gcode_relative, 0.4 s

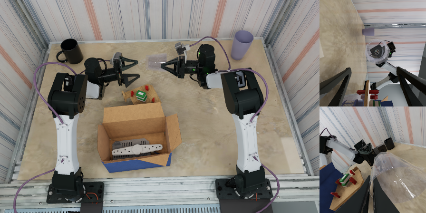R 477 -26 141, 10 99 -4, 86 -11 -50, 7. L 484 90 113, 22 -98 0, 1 0 100, 90. Camera -169 -2 936, 50 0 -87, -2 -100 -1

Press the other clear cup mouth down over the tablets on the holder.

T1 G91 G1 X-0.1 Y0.0 Z0.5 A0.2 B-0.2 C-0.2 S0.0
T2 G91 G1 X0.0 Y0.0 Z-0.3 A0.0 B0.0 C0.0 S91.0
